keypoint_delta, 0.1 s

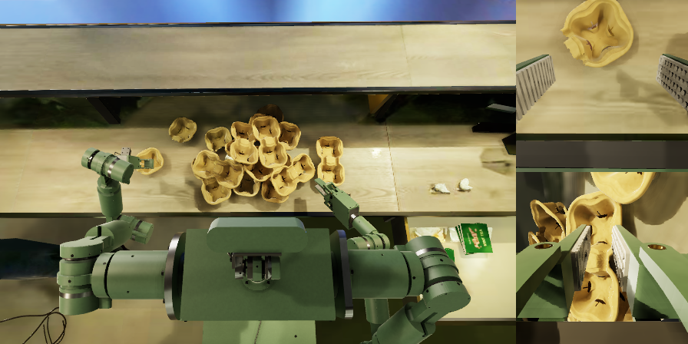R 224 1170 382, -38 58 72, 14 81 -57, 20. L -441 1109 438, 0 95 32, 100 0 0, 85. Camera 1270, -1 94 35, 100 1 0

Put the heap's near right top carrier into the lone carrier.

R496498497501494504499502499
